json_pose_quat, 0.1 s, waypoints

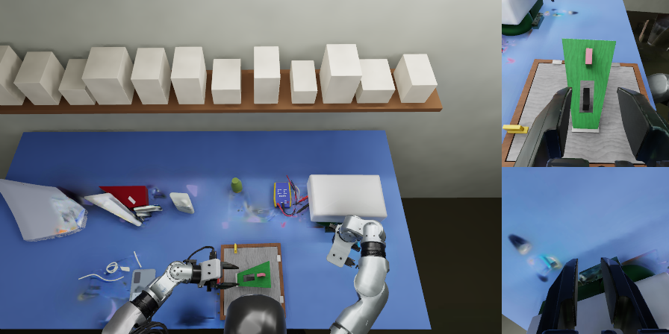R 315 -243 87, -1 -1 -100, 47 88 -1, 19. L 200 72 127, 5 -91 -40, -100 -7 3, 39. Camera 49 15 1095, 46 2 -89, 4 -100 -1
{"right": {"position": [0.315, -0.243, 0.087], "rotation": [0.003, -0.241, -0.970, 0.007], "gripper": 0.019}, "left": {"position": [0.200, 0.072, 0.127], "rotation": [0.385, 0.617, -0.565, 0.389], "gripper": 0.039}}

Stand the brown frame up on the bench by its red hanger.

{"right": {"position": [0.315, -0.244, 0.087], "rotation": [0.009, -0.238, -0.971, 0.007], "gripper": 0.020}, "left": {"position": [0.201, 0.109, 0.127], "rotation": [0.367, 0.623, -0.577, 0.381], "gripper": 0.043}}
